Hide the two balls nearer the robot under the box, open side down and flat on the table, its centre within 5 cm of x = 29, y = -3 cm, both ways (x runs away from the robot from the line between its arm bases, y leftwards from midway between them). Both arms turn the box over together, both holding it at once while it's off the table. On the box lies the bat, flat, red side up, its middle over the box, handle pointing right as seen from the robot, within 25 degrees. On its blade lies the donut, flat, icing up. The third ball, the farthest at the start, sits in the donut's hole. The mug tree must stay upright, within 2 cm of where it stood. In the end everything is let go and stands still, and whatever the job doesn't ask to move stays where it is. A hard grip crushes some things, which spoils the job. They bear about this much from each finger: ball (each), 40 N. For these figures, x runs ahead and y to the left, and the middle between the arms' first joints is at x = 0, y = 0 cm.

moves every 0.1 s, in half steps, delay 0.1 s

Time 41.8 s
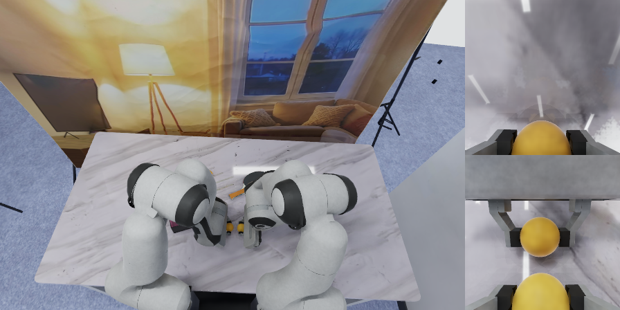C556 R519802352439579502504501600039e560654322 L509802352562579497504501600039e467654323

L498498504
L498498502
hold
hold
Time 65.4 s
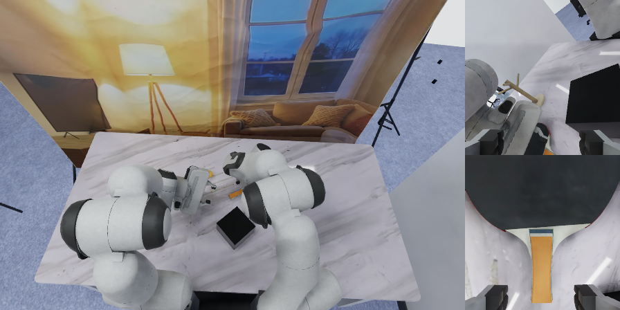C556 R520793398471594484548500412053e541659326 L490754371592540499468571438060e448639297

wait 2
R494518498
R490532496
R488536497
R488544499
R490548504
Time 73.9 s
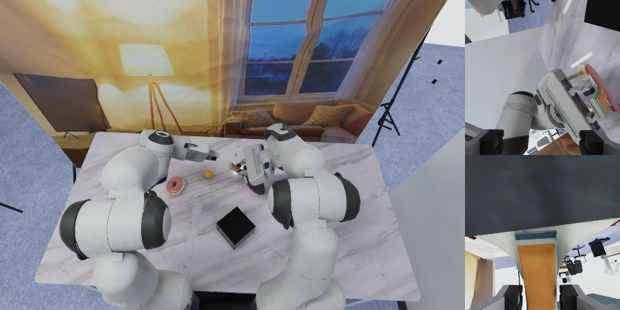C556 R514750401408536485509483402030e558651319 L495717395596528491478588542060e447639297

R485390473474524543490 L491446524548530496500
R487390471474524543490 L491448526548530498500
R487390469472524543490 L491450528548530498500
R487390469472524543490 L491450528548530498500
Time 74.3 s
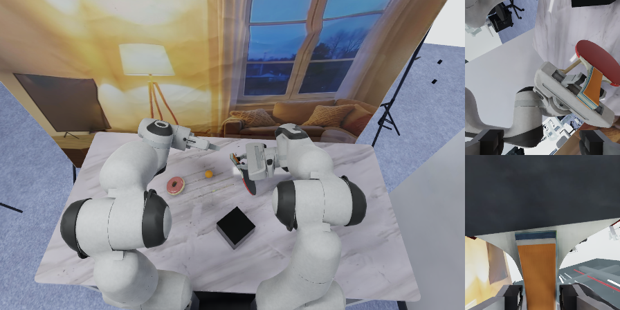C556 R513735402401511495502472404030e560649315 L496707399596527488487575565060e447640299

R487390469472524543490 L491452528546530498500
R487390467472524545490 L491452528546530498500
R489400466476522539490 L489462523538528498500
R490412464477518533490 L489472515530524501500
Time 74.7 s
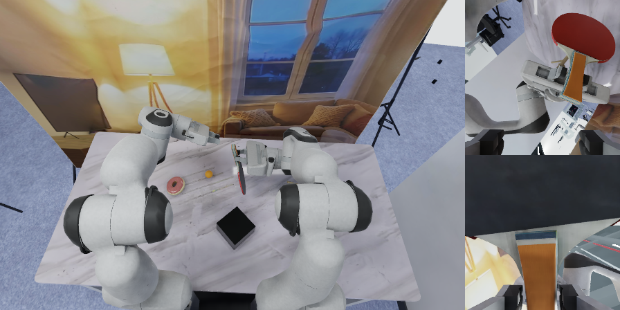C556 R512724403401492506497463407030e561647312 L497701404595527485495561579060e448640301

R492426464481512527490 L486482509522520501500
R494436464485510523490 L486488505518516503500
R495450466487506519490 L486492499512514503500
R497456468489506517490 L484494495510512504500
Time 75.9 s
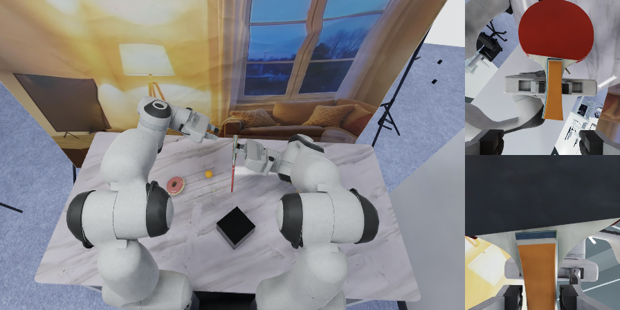C556 R511711402406473520495452413030e560643304 L495697406593530479503550586060e448641304

R497474470494498506490
R497474470494498506490
R497476472
R497480478
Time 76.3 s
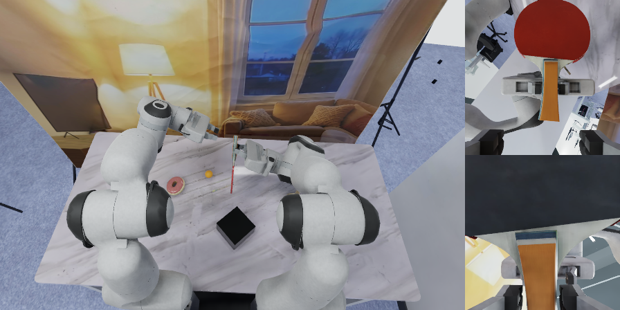C556 R511710400406471520497450414030e560643302 L495697405593530479504550586060e448642304

R497488486
R498494496
hold
R498506508
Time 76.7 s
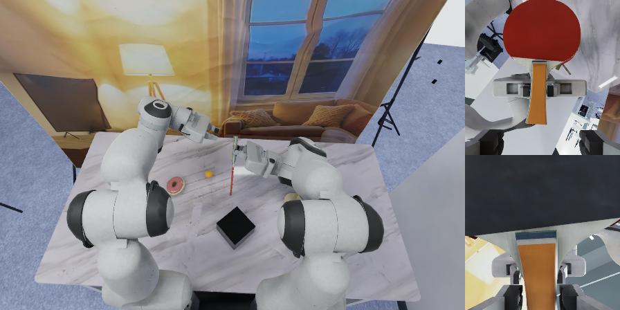C556 R510707397407470520497449414030e560641299 L495697406593530479504550586060e448642304

R498508508
R498508508
R498508508
R498508508
R498508508
R498508508
R498506508
R498506508
R498502508
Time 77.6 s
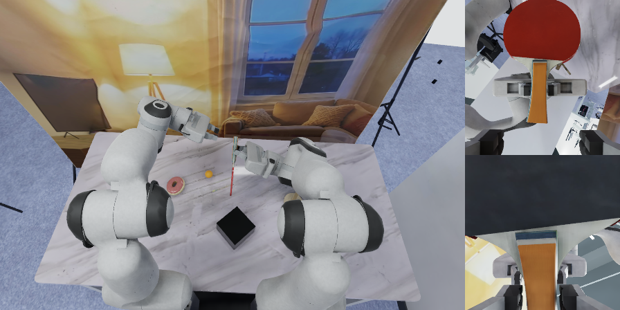C556 R510708397407471521497449414029e560641299 L495697405593530479504550586060e448642304

R498500506
R498498504
hold
hold
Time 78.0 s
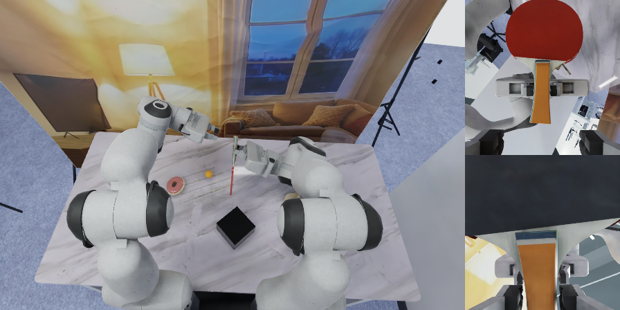C556 R510708398407471521497449414029e560642300 L495697405593530479504550586060e448642304

hold
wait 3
L528508495502502502500
L552514490502504504500
L552514488
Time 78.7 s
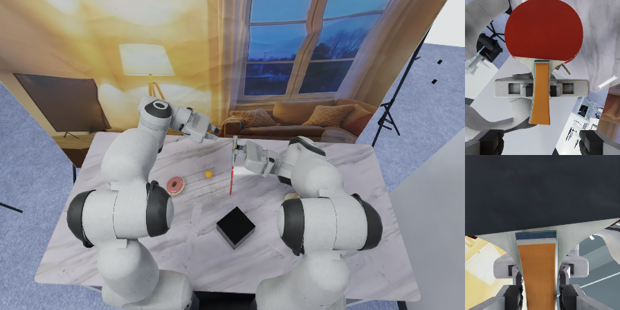C556 R510708399407471520497449414029e560642300 L496698406593530479503550587060e448642304

L557518485
L551518484502502502500
L538516488
L533514487
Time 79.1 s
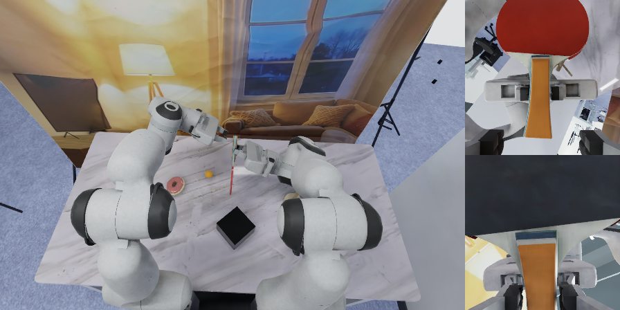C556 R510708399407471520497449414029e560642300 L505700404592533477504549587060e449642304

L532510489
L524508489
L524506489
L524504491
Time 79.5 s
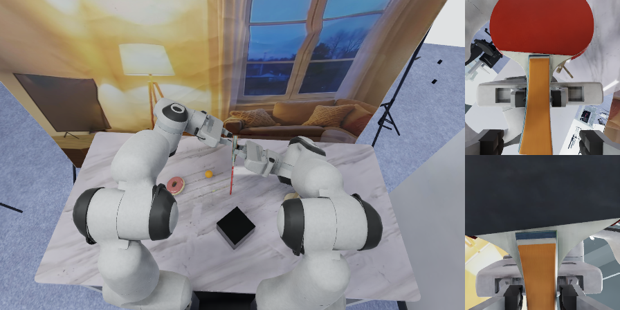C556 R510708399407471520497449414029e560642300 L508702403591534476504549587060e450642304

L524504491
L524502491
L524502491502498494500
L524502491502498494500
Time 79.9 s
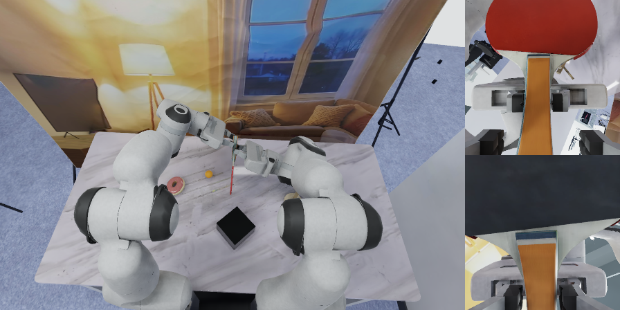C556 R510708399407471520497449414029e560642300 L511703402591535476505549587060e451642304

L520500493502496494500
L518500493502496494500
L514498495502496494500
L510496496502496494500
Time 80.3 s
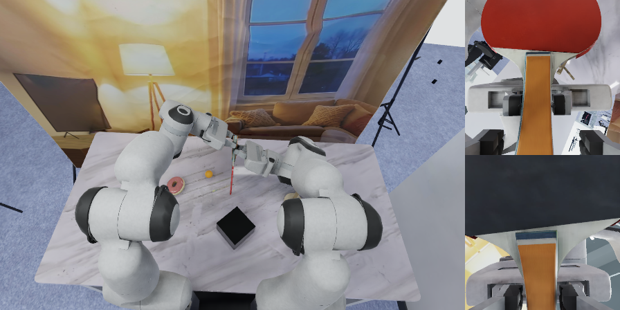C556 R510708399407471520497449414029e560642300 L512704402590535476505549587060e451642304

L508496496502496494460
L508494496502496494460
L508494496502496492460
R496496494 L504496500502496494470
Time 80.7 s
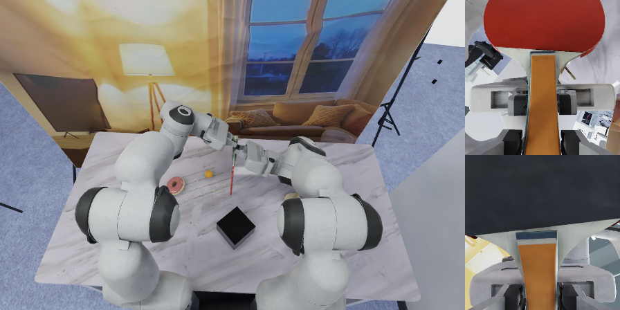C556 R511709399407471521496449414029e560642300 L513704401590535475505549587030e451641304

R496496494 L504496500502496494470
R496496494 L504496500502496496470
R496496494 L502496500
R496496494 L502496500
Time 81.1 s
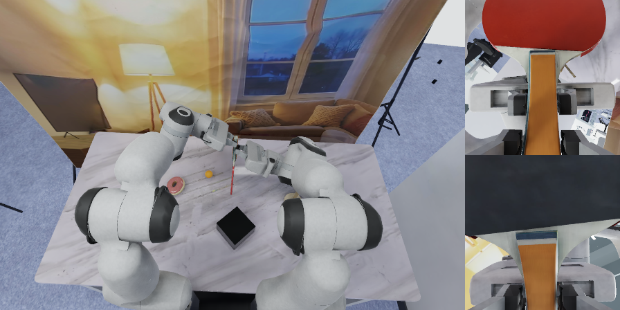C556 R511708399407471521496449414029e560642300 L513703401592533477505548587030e451641303

R496498494 L502498500
R496498496
R496500496
R496500496 L504500502
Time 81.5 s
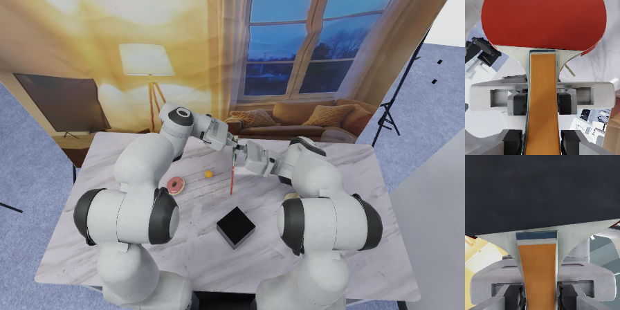C556 R511708399407470521497449414029e560642300 L513703401592533478504548588030e451641303

R496500496 L504500502
R496500496 L504500502
R496500496500500498527 L504500502
R496500496500500498527 L504500502
R498500498500500498521
R504502502
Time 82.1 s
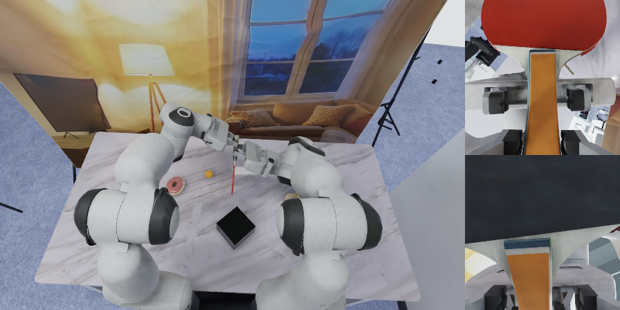C556 R509708398407470520498449414056e560642300 L514703402592533479504547588030e451641303

R512502503 L494502500
R514502505 L492500500
R514502505 L492500500
R512502503 L492500500
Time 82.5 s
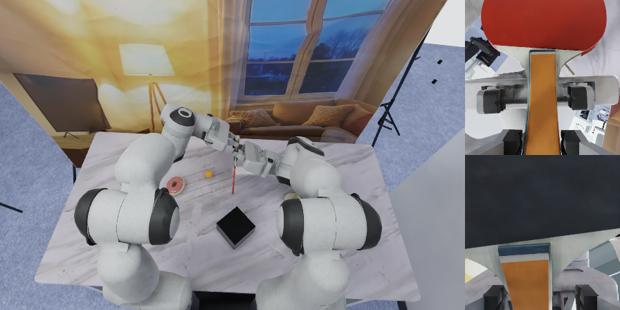C556 R509708398407470520498449414055e560642300 L514703402592533479504547588030e451641303

R506502502 L494500500
R530510493 L482506493500504508490
R553518486 L471512487503506514490
R561520485 L469514485503508518490
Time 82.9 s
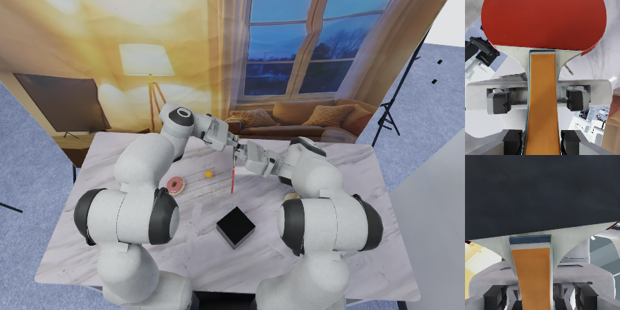C556 R513709398406472521496449414055e561642300 L512704402591534478503547588030e451641303

R575524483502498496500 L487526473507510524490
R579528482504496490500 L504534462509510528490
R583534484503496486500 L522544453513510531490
R560524489504496490500 L524534459511506526490
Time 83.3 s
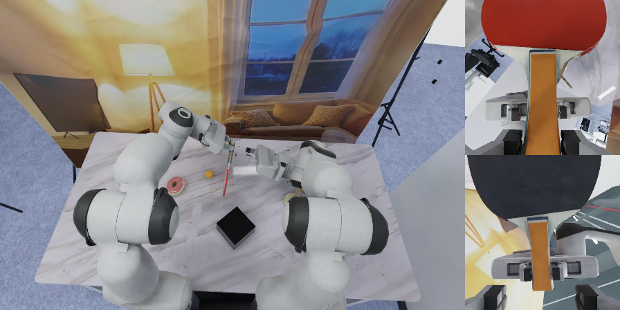C556 R523713396405476522493450414055e563642300 L510708399587543475503546589030e451641302

R548526496505496484500 L530542449515508531490
R538530502507494474500 L530550443518510535490
R530528507507494472500 L524548445516508535490
R537528512506496466500 L529552441518508537490
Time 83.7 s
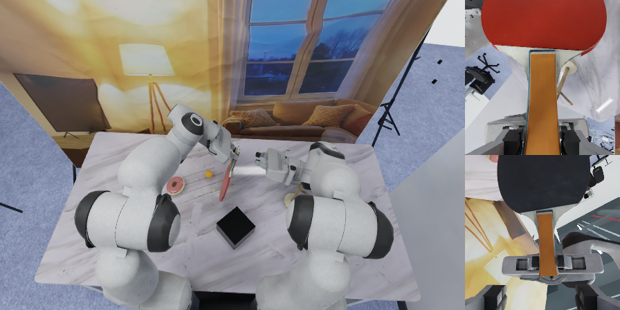C556 R532718394403486522488452413055e565642299 L515716394579556473502541591030e453640299

R541526516506496462500 L529558437518508541490
R537522514506496466500 L526550445516506537490
R539524514506496464500 L527552441516508537490
R541528514506494462500 L527554441518508539490
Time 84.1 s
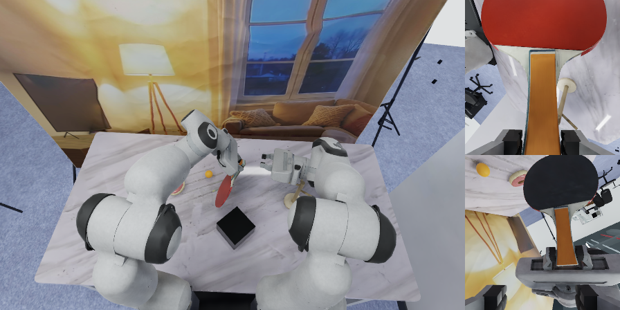C556 R538722395402503521480457412055e566641298 L520725387567570473501535594030e454639295

R535528512506496466500 L522548449518506537490
R537528514506496466500 L526552445520508537490
R541530514506496464500 L526554443520508539490
R537526514504494466500 L522546449518508535490
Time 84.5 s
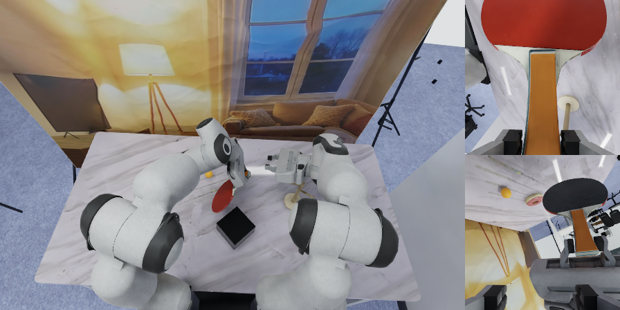C556 R544727395404520521473464411055e566640296 L524734380552582475501529596030e456639293

R539526514504496464500 L524548447520508537490
R541528514506496462500 L526552447522508539490
R535526514504496466500 L522546453520508535490
R537528512504494466500 L528550451520508535490
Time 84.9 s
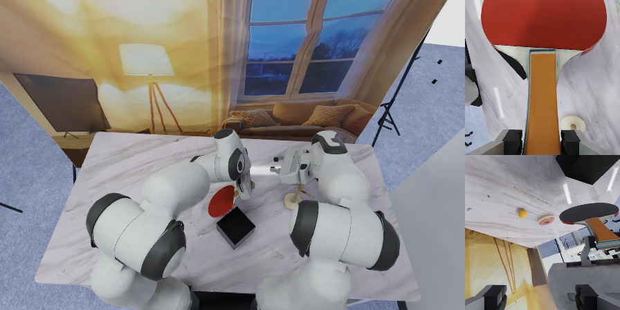C556 R551732396411540521466473410055e566640294 L529743371533592479501522598030e459639292

R537530514504494464500 L530556451520510537490
R533528515505494468500 L528552461519508531490
R533528515504496466500 L534558458519510533490
R535530514506494462500 L538566458519510533490
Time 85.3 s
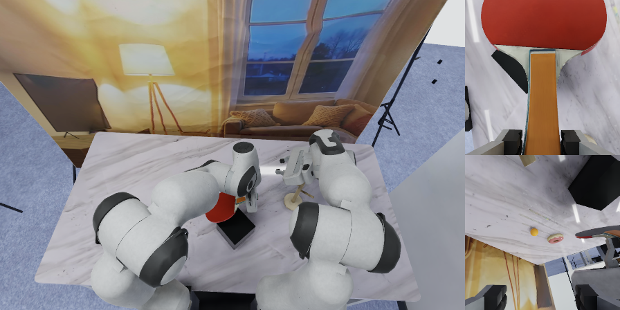C556 R557736396418553522463480409055e566640293 L531749364517597484503516599030e461639291

R527528515504494466500 L534560464517508529490
R527528515504494464500 L542566460517510531490
R529532513504494462500 L542568458517512533490
R523530511505496468500 L540560464517510529490
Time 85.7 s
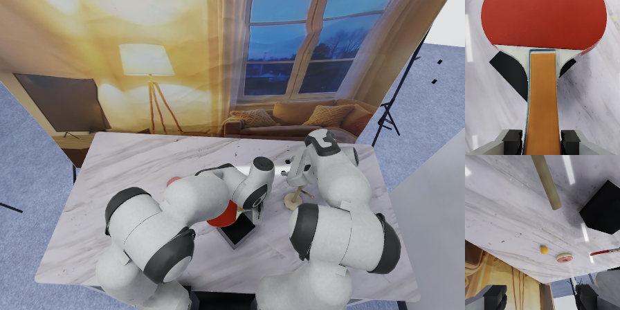C556 R565741398431569523461492408055e565640293 L535759356495600492506508599030e465641295

R518526509503496472500 L548564464515510527490
R514526505501496474500 L550566464515512529490
R510524502501496478500 L547560470513510527490
R500518502499496486500 L545562474511508524490
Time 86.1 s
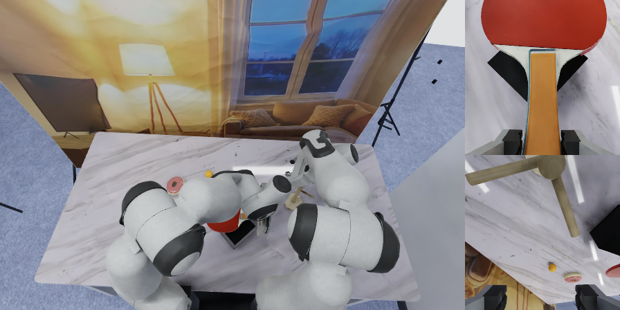C556 R570743399440576525460499408055e565640293 L538767350482598499510503599030e470643299

R492512500498496494500 L539560482511506520490
R488508501 L530548493509506514490
R488508501 L524544499507504512490
R488508501 L520540505506502508490
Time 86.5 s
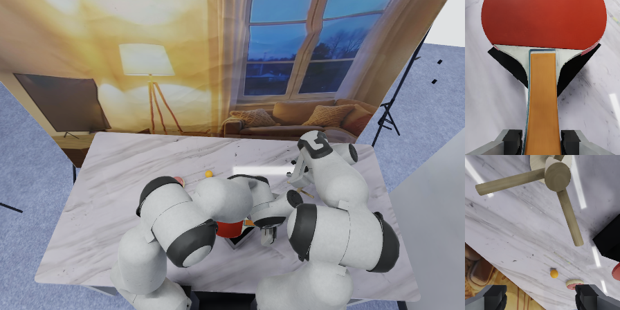C556 R571744399443578525461501408055e565640293 L542776346472596503514501599030e477647304

R488508501 L516536507506502506490
R488508501 L516528505506502504490
R490506500 L516524505504502504490
R496506502 L518522505
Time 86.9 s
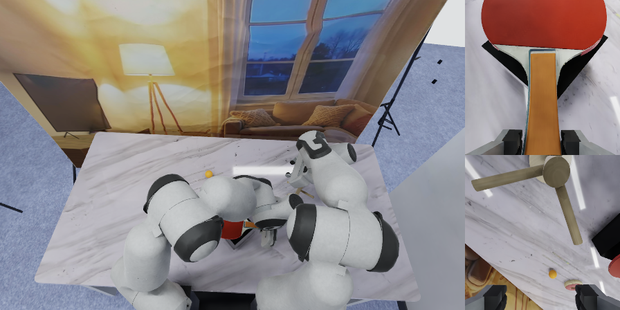C556 R570745399443579524462501408055e565640293 L542780346470595504514501599030e479649307

R500504502 L518522507
R502504504 L518524507506502500490
R502504504 L516526505506502500490
R502504504 L518524505506502500490
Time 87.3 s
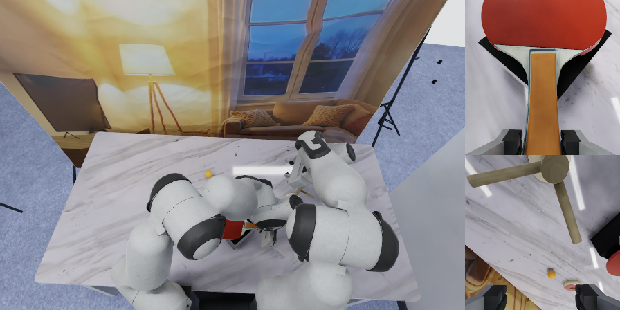C556 R569745399443579523463501407055e565640293 L542782346469595503514501599030e480650308

R502504504 L520520505506502498490
R502504504 L520514505506502498490
R502504504 L520510507506502496490
R502504504 L520508507506502496490
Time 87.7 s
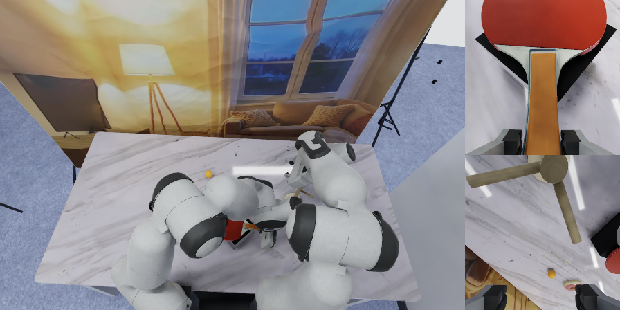C556 R569745399443579523462500407055e565640293 L542784345468595503514501599030e482651309

R502502504 L518508507506502496490
R502500504 L516508503
R502500504 L512506501
R502498504 L506504502
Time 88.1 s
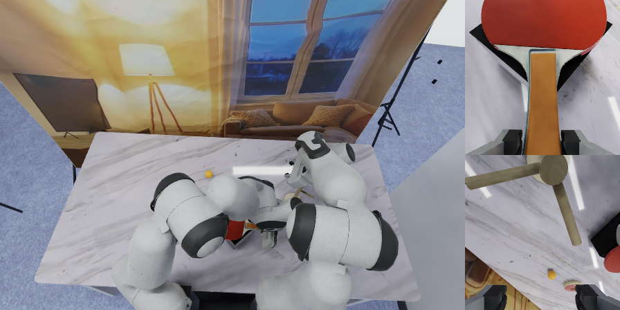C556 R569746399443579523462500408055e565640293 L544785346470595506515499599030e482652309

R502498504
R502498504
hold
hold
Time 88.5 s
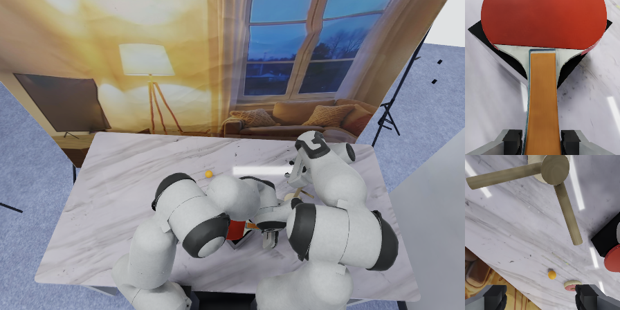C556 R569745399443579523462500408055e565640293 L544785346470595506515498599030e483652310

hold
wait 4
L500500500500500500526
L500500500500500500526
L500500500500500500526
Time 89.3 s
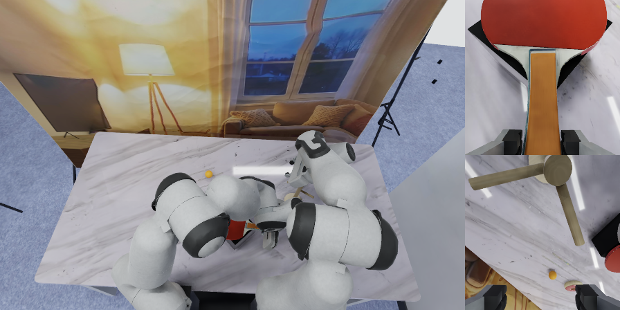C556 R569746399443579523462500408055e565640294 L544785346470595506515498599040e483652310

L498500500500500502507
hold
hold
hold
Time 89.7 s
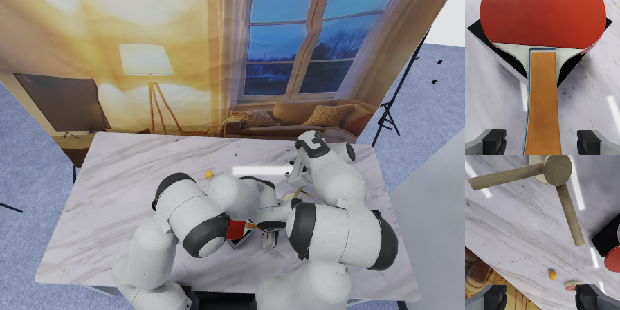C556 R569746399443579523462500408055e565640294 L545785346470595506515498599056e483652310

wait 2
L500468500
L502438500
L502430498
L480418505498502494500
